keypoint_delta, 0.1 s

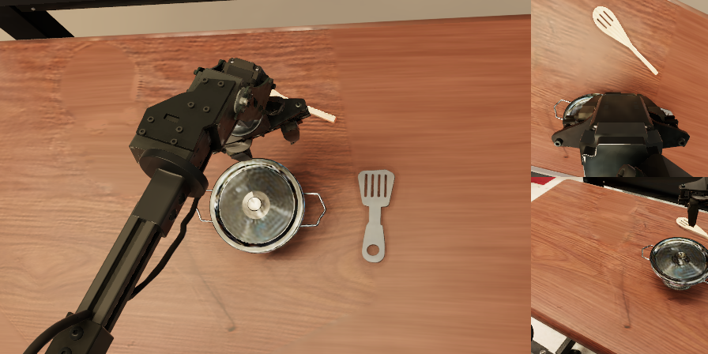R -131 630 195, 2 100 7, 95 -4 31, 39. Camera 724, -20 95 23, 98 20 0

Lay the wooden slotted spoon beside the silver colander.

R507506529503499472489500516
